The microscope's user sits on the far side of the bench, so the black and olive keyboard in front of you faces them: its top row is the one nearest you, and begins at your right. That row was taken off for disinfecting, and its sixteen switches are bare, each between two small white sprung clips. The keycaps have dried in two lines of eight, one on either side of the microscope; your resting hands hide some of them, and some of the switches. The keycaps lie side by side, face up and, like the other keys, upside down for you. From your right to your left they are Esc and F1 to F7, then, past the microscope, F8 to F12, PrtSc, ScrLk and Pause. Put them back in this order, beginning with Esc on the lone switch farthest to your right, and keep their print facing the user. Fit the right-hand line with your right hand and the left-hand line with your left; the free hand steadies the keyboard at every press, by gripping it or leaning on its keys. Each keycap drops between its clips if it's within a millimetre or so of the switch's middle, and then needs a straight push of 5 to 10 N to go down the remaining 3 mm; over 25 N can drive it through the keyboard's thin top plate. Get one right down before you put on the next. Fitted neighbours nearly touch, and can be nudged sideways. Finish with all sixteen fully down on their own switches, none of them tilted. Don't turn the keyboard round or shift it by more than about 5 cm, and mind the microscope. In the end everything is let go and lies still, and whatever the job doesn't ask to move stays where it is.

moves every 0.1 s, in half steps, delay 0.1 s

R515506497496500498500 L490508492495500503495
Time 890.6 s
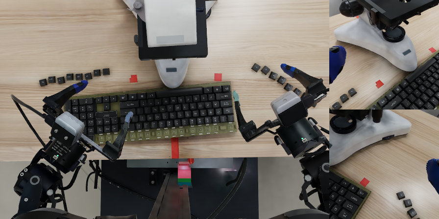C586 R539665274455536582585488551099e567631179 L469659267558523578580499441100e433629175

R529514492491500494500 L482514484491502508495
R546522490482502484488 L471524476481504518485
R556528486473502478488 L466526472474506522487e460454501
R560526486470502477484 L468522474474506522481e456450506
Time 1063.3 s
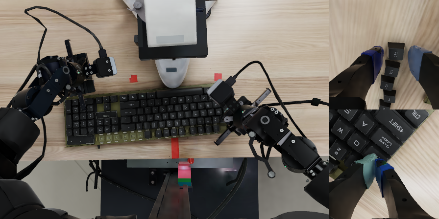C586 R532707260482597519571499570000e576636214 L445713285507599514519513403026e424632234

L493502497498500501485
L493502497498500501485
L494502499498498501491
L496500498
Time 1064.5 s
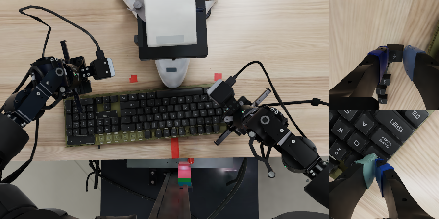C586 R532707260482597519571499570000e576636214 L445705282506599514521513403016e420628232

L548484450503500493500
L547488448503500493500
L547490448505500494500
L549494445504500492500
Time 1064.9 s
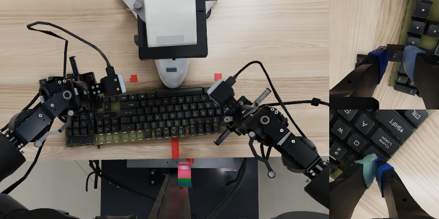C586 R532707260482597519571499570000e576636214 L452702272508598517522515404016e416627226

L552496445503500493500
L553498442501500494500
L555498443503500493500
L558498443503500493500
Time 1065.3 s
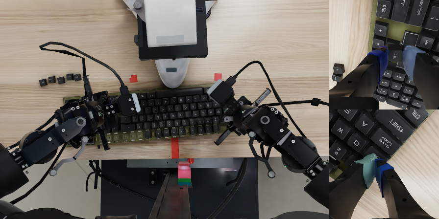C586 R532707260482597519571499570000e576636214 L462702261511597521524517405016e416629221

L561500444503502493500
L560500449500502493500e518530473
L538498467e513524477
L531496479
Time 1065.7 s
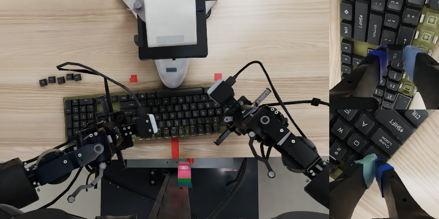C586 R532707260482597519571499570000e576636214 L471702252513597520524517404016e418632218

L527496486
L533498480502498496500
L528498481
L523498480
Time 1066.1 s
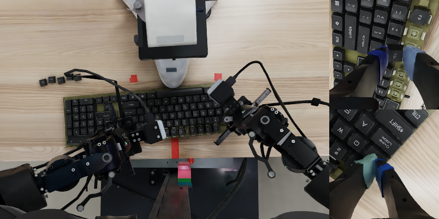C586 R532707260482597519571499570000e576636214 L475702249514597522525518405016e420635216

L520498484
L515504490494506499500e510512490
L510510493488512501500e513514498
L504510502487510502500
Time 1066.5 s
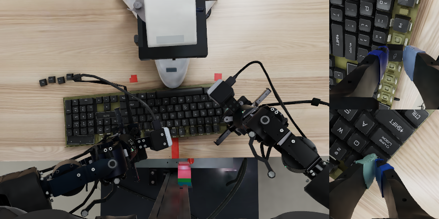C586 R532707260482597519571499570000e576636214 L478703246515597517520514403016e422637216

L499512506489510505500
L502504511
L503500508
L502500503
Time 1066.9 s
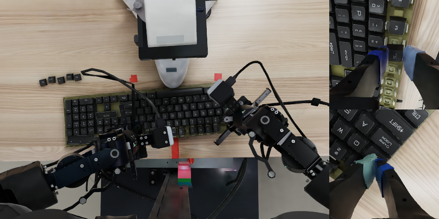C586 R532707260482597519571499570000e576636214 L478705246513598512515510402016e423638217

L502498503
L503498505
L505498504
L503498505
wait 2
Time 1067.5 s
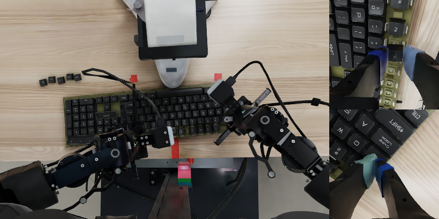C586 R532707260482597519571499570000e576636214 L478705246514598512515509402016e423638217

hold
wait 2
L504502499
L512502499498504501500
L509504499496506501500
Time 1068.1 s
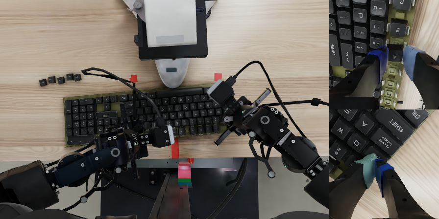C586 R532707260482597519571499570000e576636214 L479705247513598512515510402016e424639217

L503506498494506502500
L499508496494506502500
L502506496494506502500
R499500498 L502506496494504502500
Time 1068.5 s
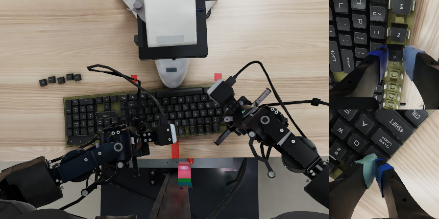C586 R532707260482597519571499570000e576636214 L479705247513599508511506401016e425640219

R502502496 L501506497497504502500
R503504493 L501504494
R502506489 L500504493497504502500
R502506489 L500506493496504501500
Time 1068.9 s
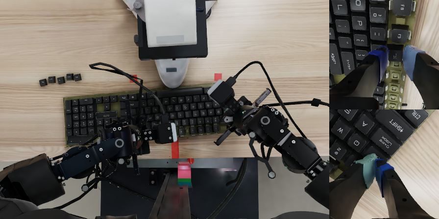C586 R532707260482596520571499570000e576636214 L479706247512599506510505401016e426640220

R504506488 L501506494
R504506488 L502506496e506506491
R504506488 L504504495e506506491
R502506489 L503504493497500499514
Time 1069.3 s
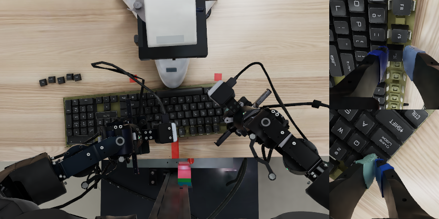C586 R532707260481596521571499570000e577636214 L480707247512599505508504400016e426641220

R502506489 L500504493497502499505
R502506489 L498504494
R505506489 L499502496
R505506489
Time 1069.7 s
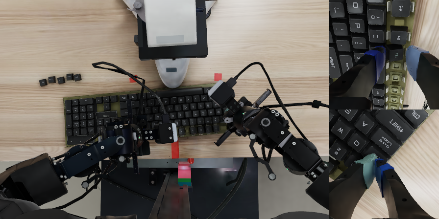C586 R532707260481596521571499570000e576636214 L479707247512599504508503400021e427641219

R505506489
R503506491
R501504494 L500496500
R501502497 L500492500
R500500500 L501486502
R499500503 L498484504
R499500503 L499486506
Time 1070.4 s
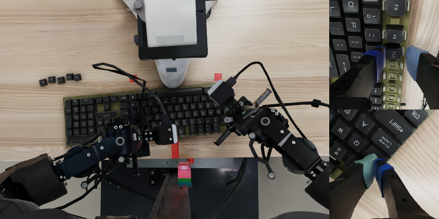C586 R532707260482596520571499570000e576636214 L479706246512599502508502400021e427641219

L499490506
L499494506
L499496506
L497496507
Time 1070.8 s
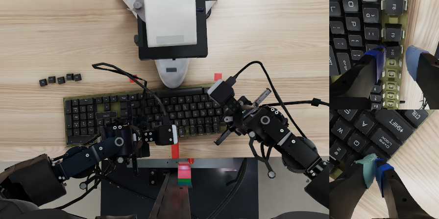C586 R532707260482596519571499570000e576636214 L479705246512599502508502400021e426641219

L497496507
L499496506
L501498504
hold
hold
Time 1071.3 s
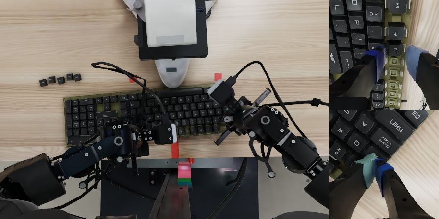C586 R532707260482596519571499570000e576636214 L479705246512599503508502400021e426640219

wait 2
L496506498
L491512497
L492514496
L492514496
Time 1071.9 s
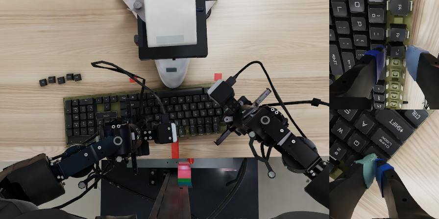C586 R532707260482596519571499570000e576636214 L479705247513599504508503400021e426640219

L497512492
L499510491
L499508488
L500506486
